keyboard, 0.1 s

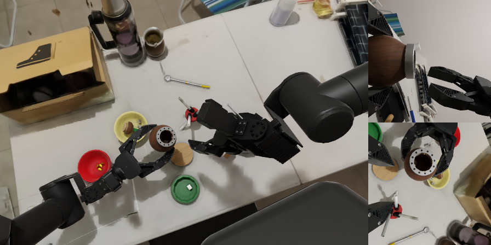R 38 645 192, -53 80 29, 40 -7 91, 60. L -54 702 189, 78 -4 62, 60 30 -74, 80. Camera 862, 0 95 31, 100 0 0

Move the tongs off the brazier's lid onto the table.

R> d13 f7 w2 e1 x1 L> x41
